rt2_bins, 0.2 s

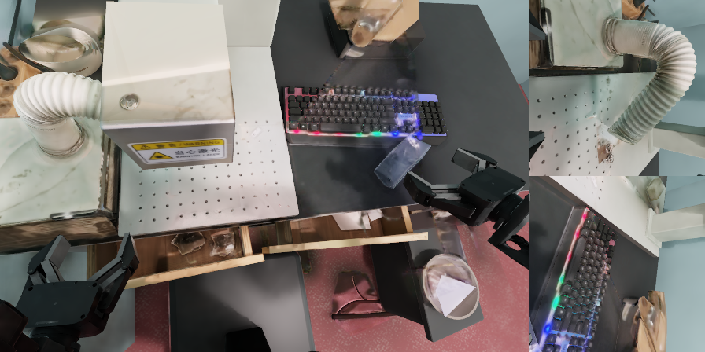R 260 -324 141, 79 24 -57, 28 -96 0, 107. L 201 216 94, 87 -9 -48, -9 -100 1, 83. Camera 157 28 497, 28 -17 -95, -14 -98 14

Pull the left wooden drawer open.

0 128 128 128 128 128 128 0 123 127 121 130 136 128 89
